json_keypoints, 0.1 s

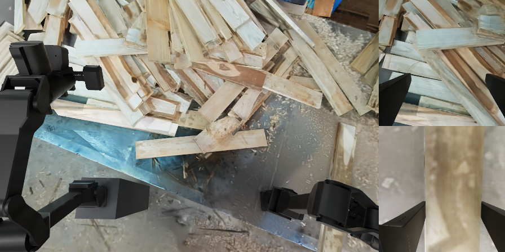R -35 -523 25, 25 -11 -96, -32 -95 2, 57. L 353 311 265, 74 1 -67, 0 -100 -1, 86. Camera 10 -15 818, 31 0 -95, 2 -100 1
{"right": {"points": [-65.5, -509.6, 140.8, -23.0, -486.1, 24.5, -47.3, -559.0, 26.4]}, "left": {"points": [264.2, 309.7, 345.0, 353.3, 257.6, 264.1, 353.6, 363.6, 265.6]}}

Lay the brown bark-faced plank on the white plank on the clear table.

{"right": {"points": [-65.6, -509.4, 140.8, -24.9, -491.4, 24.6, -45.5, -553.4, 26.2]}, "left": {"points": [264.1, 309.9, 344.9, 353.4, 257.8, 264.2, 353.5, 363.8, 265.5]}}
